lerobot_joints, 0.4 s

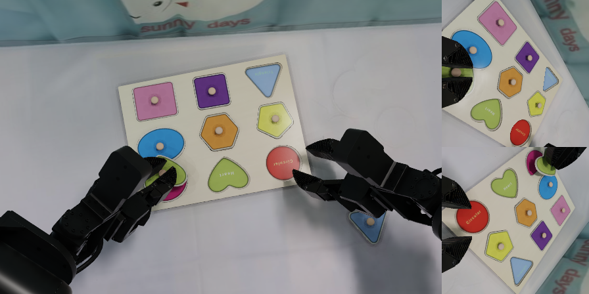R joints 24 -38 23 -118 -5 34 17, 268 -125 54, 41 49 -77, 76 -64 0, 37. L joints 15 40 -31 -116 12 36 -11, 293 106 58, 41 -50 -76, -77 -64 0, 12. Camera 157 34 952, 18 -3 -98, -16 -99 0
{"right_j1.pos": 23.5, "right_j2.pos": -37.5, "right_j3.pos": 23.3, "right_j4.pos": -118.2, "right_j5.pos": -5.4, "right_j6.pos": 34.3, "right_j7.pos": 16.9, "right_grip.pos": 35, "left_j1.pos": 14.9, "left_j2.pos": 40.4, "left_j3.pos": -30.6, "left_j4.pos": -116.4, "left_j5.pos": 12.0, "left_j6.pos": 36.5, "left_j7.pos": -11.4, "left_grip.pos": 11}

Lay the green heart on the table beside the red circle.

{"right_j1.pos": 10.7, "right_j2.pos": -31.8, "right_j3.pos": 30.0, "right_j4.pos": -113.0, "right_j5.pos": -2.9, "right_j6.pos": 39.8, "right_j7.pos": 20.0, "right_grip.pos": 36, "left_j1.pos": 18.3, "left_j2.pos": 43.6, "left_j3.pos": -24.9, "left_j4.pos": -115.2, "left_j5.pos": 15.4, "left_j6.pos": 33.1, "left_j7.pos": -12.1, "left_grip.pos": 0}
